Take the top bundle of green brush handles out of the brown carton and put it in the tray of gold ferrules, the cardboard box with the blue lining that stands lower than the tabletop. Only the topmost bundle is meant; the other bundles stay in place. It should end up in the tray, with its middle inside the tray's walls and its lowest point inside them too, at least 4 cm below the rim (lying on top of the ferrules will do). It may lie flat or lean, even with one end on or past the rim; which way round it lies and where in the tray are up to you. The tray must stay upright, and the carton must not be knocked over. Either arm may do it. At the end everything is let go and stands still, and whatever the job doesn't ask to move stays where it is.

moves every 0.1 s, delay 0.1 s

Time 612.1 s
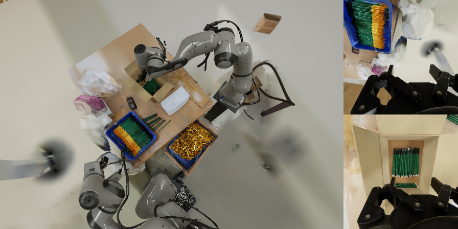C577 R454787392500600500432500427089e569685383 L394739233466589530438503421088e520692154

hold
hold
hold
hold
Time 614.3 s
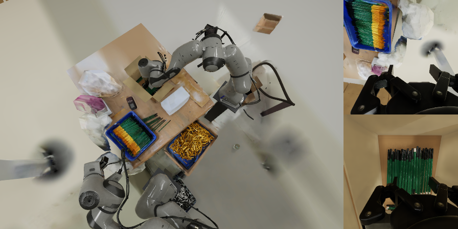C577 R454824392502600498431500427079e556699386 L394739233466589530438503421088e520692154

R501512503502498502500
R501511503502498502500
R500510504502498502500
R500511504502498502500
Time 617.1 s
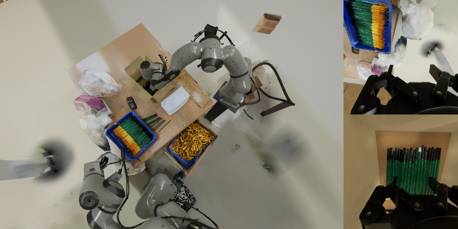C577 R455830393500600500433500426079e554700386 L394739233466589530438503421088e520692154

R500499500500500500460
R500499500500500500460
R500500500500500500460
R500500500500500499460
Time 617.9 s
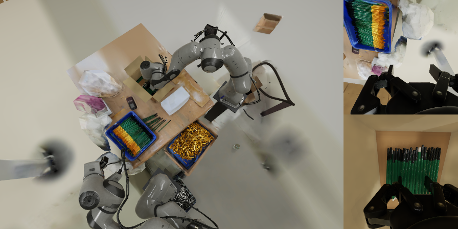C577 R454828393499600500433500426059e556699385 L394739233466589530438503421088e520692154

R502437499
R503425499
R504420498
R504427497
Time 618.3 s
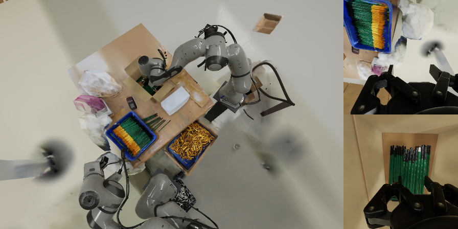C577 R454809394499600502433500426059e561692385 L394739233466589530438503421088e520692154

R503436495
R501460494
R499481494497500498490
R498496494497500498490
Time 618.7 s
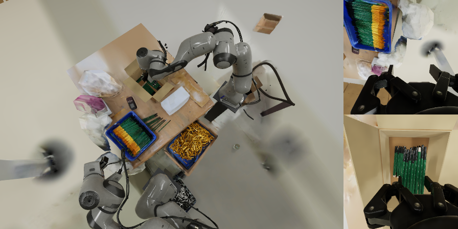C577 R455792394499600503433501426059e568686383 L394739233466589530438503421088e520692154

R496503494497500498490
R495504494497500499490
R494503494497500499490
R494503495497500499490
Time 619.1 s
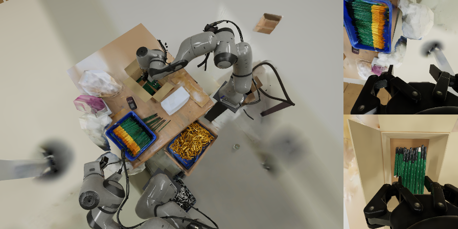C577 R456793393500600502433502426059e568685383 L394739233466589530438503421088e520692154

R494502496
R495501499
R497500500
hold
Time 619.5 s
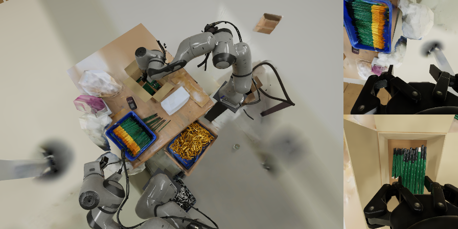C577 R454793392501600500433501426059e567687384 L394739233466589530438503421088e520692154

hold
hold
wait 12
R511491488
R520482476
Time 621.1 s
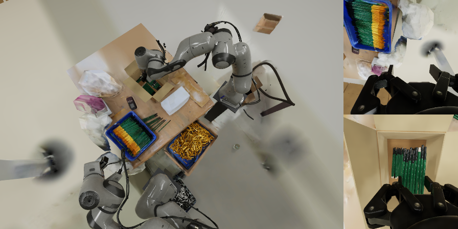C577 R454793392501600500433500426059e567686383 L394739233466589530438503421088e520692154

R528478466
R533477460
R535479459
R530485468
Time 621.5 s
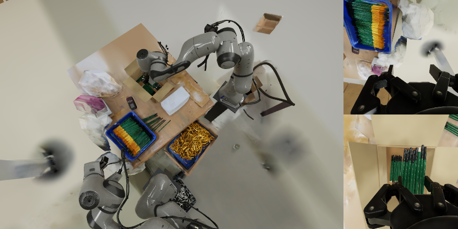C577 R461787382501600499434500425059e573682381 L394739233466589530438503421088e520692154

R530491470
R530495469
R532498465
R525499470500502502490
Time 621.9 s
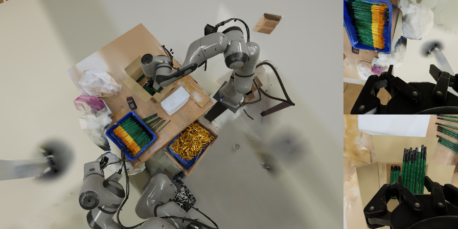C577 R469785372503600500434502425059e580677378 L394739233466589530438503421088e520692154

R525499468500502503490
R525499467500502503490
R527500464500502503490
R522499469500502504490
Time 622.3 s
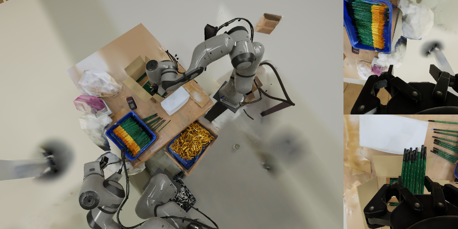C577 R478785362504600500434502425059e585674375 L394739233466589530438503421088e520692154

R522499468500502504490
R523499467500502504490
R525499464500502503490
R520499469500502503490
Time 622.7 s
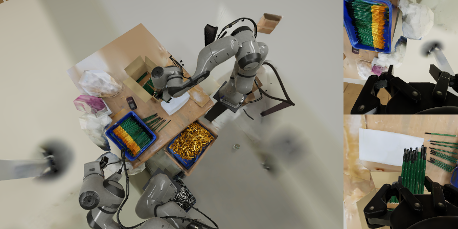C577 R485785352503600500434502425059e591672373 L394739233466589530438503421088e520692154

R521499468500502503490
R522499467500502504490
R524499463500502504490
R520498469499502504490
